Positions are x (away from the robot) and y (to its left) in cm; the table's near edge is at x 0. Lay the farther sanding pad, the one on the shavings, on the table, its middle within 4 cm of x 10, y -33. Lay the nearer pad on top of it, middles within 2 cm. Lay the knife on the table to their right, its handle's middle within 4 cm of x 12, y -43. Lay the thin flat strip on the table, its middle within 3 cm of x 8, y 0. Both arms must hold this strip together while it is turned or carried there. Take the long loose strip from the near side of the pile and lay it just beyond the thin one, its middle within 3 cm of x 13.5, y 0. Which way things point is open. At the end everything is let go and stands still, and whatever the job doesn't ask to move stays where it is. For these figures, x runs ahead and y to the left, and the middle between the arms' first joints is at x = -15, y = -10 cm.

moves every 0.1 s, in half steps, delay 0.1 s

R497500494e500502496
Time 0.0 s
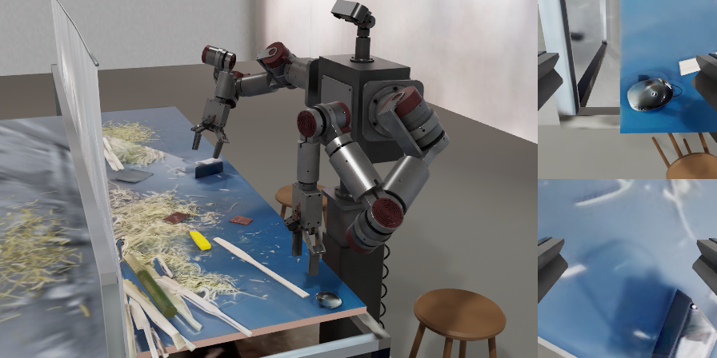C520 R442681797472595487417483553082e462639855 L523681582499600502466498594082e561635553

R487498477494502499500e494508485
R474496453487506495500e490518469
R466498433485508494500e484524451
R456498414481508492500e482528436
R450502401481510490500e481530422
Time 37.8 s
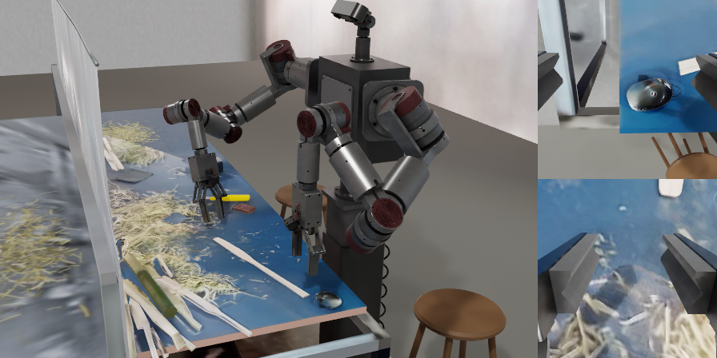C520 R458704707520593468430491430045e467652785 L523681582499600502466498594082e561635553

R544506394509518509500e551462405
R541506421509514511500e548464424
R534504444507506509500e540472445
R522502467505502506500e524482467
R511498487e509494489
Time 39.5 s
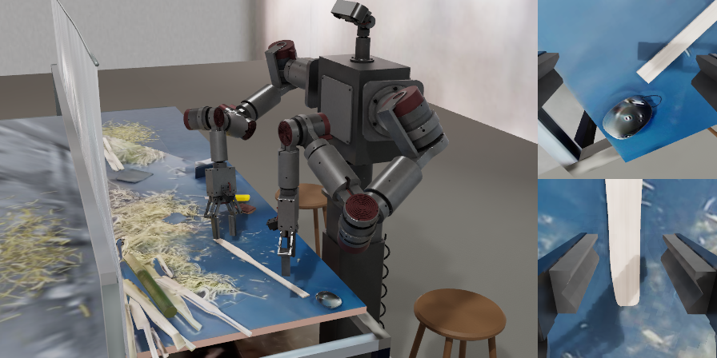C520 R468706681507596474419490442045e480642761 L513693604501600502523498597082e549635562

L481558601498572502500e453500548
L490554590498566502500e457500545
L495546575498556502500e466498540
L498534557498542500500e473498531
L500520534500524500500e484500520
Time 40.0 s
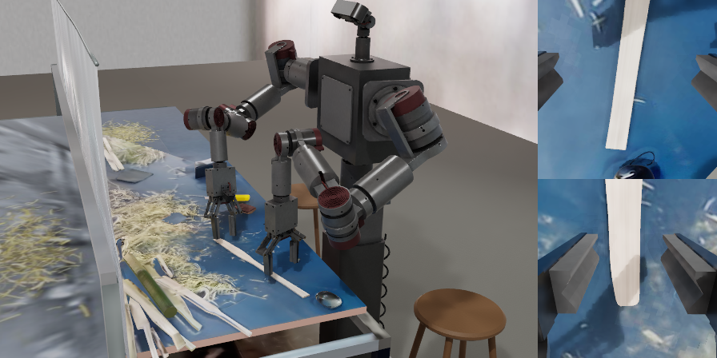C520 R468706681507596474419490442045e480642761 L510707627500600500575500567082e538635572

L499508512500508500500e495500507
hold
hold
hold
hold
R500502500 L498500500500502500460
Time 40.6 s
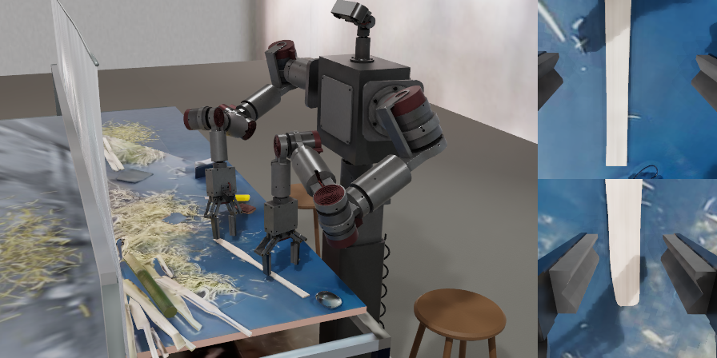C520 R468706681507596474419490442045e480642761 L510709630500600500579500561082e536635575

L498500498500502500460
R500504502 L498500496500500502462
R500504502 L496502496500502502481
R502504500498498500500 L496502496500502500494
R502504500 L496500496
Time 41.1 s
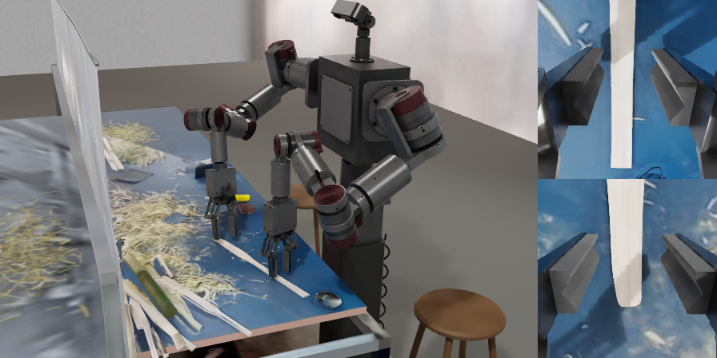C520 R469707681507596474419490442045e480642761 L509709630499600500580500560033e537635574

R500506502 L496500496
R500504502 L496502496
R500504500 L498504498
R500506500
R500506500 L500504500
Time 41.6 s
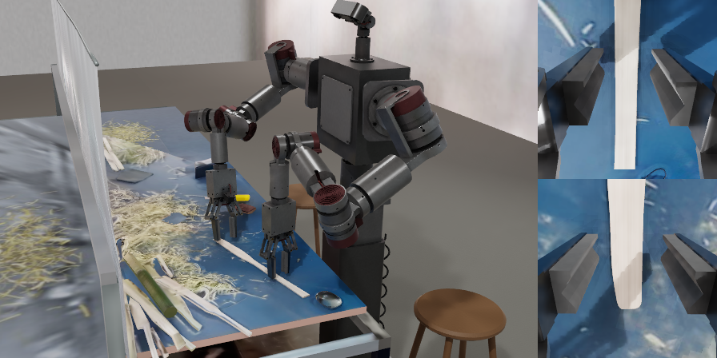C520 R469707681507596474420490441045e480643761 L508709629500600500580500560033e537635574

R500506500e512502497 L500506500
R500504500e511502495 L500506500
R502506502 L500504500
R500506502 L500504498
L500504498
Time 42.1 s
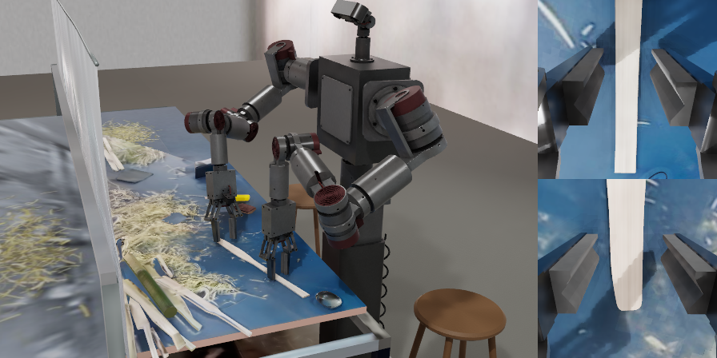C520 R469709681507596473420490441045e482644761 L508710629499600500580500560033e537635574

L500504500
L500504500
L500504500
L500504498
hold
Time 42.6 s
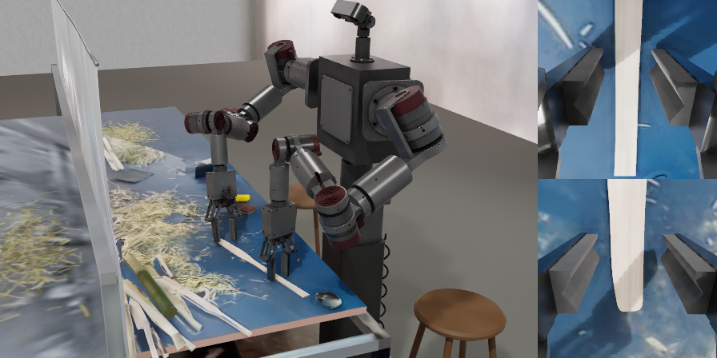C520 R469709681507596473420490441045e482644761 L508711629499600500580500560033e537636574

L500504500
L500504500
L500504498
hold
L500504500
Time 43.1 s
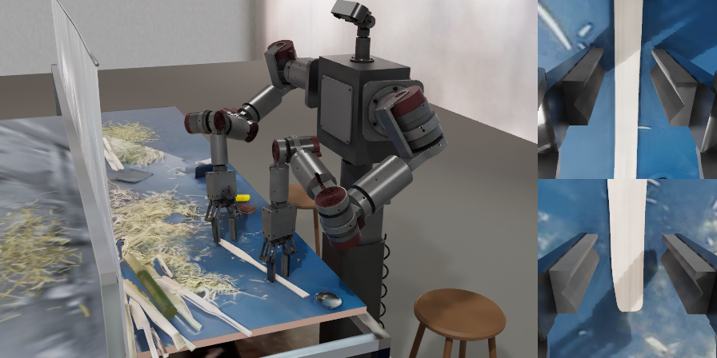C520 R469709681507596473420490441045e482644761 L508712629499600500580500560033e537636574

hold
L500504500
L500500500
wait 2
L500498500
L500496500
hold
L500496498500500500492
L500496500500500500492
L500498500500500500470
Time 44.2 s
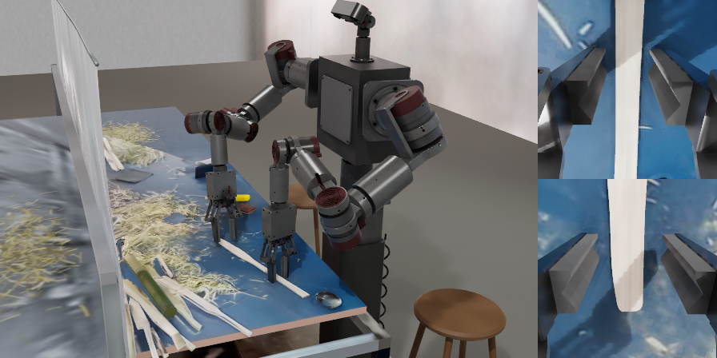C520 R469709681507596473420490441045e482644761 L508712629499600500580501560028e538636574

L500498500500500500475
L500498500500500500484
L500500500500500500484
L500500498500500500484
L500496500
L500494500
L500494500
L500494500
